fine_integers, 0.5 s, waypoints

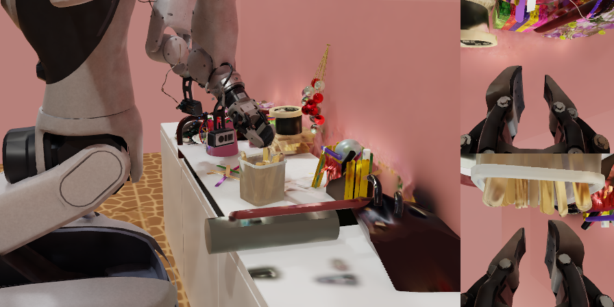R 388 -177 139, 36 -64 -67, 87 50 -1, 20. L 381 241 187, 71 42 -57, -50 86 1, 21. Camera 49 -1295 466, 22 93 -29, 97 -23 0
38780,-17733,13893,11889,20547,-5343,2019,38149,24123,18670,-5679,21186,3048,2050

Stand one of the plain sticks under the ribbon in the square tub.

37506,-13145,14295,15021,22056,-4071,2138,38188,24130,18676,-5672,21191,3031,2118
